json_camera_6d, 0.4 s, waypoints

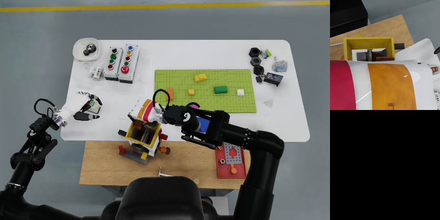R -102 51 1003, -38 65 65, -87 -49 -3, 30, tips -71 110 181, -80 169 201, -69 120 145, -87 120 134, -108 124 127. L -270 3 1077, 83 29 47, 13 -93 34, 46, tips -1 134 173, 3 203 183, 17 144 132, 32 153 122, 53 161 116. Camera 1207, -2 -41 -91
{"right": {"position": [-0.102, 0.051, 1.003], "rotation": [-0.300, 0.580, -0.757, -0.874, -0.486, -0.025], "gripper": 0.030, "thumb": [-0.071, 0.110, 0.181], "index": [-0.080, 0.169, 0.201], "middle": [-0.069, 0.120, 0.145], "ring": [-0.087, 0.120, 0.134], "little": [-0.108, 0.124, 0.127]}, "left": {"position": [-0.270, 0.003, 1.077], "rotation": [-0.535, 0.224, 0.815, 0.135, -0.929, 0.344], "gripper": 0.046, "thumb": [-0.001, 0.134, 0.173], "index": [0.003, 0.203, 0.183], "middle": [0.017, 0.144, 0.132], "ring": [0.032, 0.153, 0.122], "little": [0.053, 0.161, 0.116]}}

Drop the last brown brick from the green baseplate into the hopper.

{"right": {"position": [-0.106, 0.062, 1.010], "rotation": [-0.281, 0.584, -0.762, -0.883, -0.468, -0.033], "gripper": 0.017, "thumb": [-0.071, 0.110, 0.181], "index": [-0.080, 0.169, 0.201], "middle": [-0.069, 0.120, 0.145], "ring": [-0.087, 0.120, 0.134], "little": [-0.108, 0.124, 0.127]}, "left": {"position": [-0.269, 0.003, 1.077], "rotation": [-0.528, 0.223, 0.819, 0.143, -0.928, 0.344], "gripper": 0.050, "thumb": [-0.001, 0.136, 0.172], "index": [0.003, 0.202, 0.183], "middle": [0.017, 0.144, 0.132], "ring": [0.032, 0.153, 0.122], "little": [0.053, 0.161, 0.116]}}
